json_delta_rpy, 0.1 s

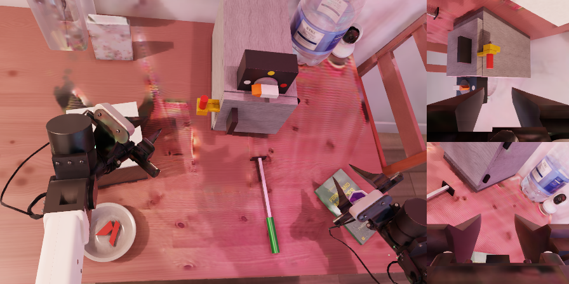R 359 -216 153, 87 28 -41, 47 -71 51, 44. L 439 214 232, 65 -63 -43, 70 72 -1, 36. Camera 147 201 847, 38 -16 -91, -6 -99 15

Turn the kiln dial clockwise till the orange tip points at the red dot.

{"right": {"position": {"x": 3.5, "y": 4.7, "z": 2.7}, "rotation": {"roll": -1.5, "pitch": -0.9, "yaw": -0.4}, "grip": 0.51}}
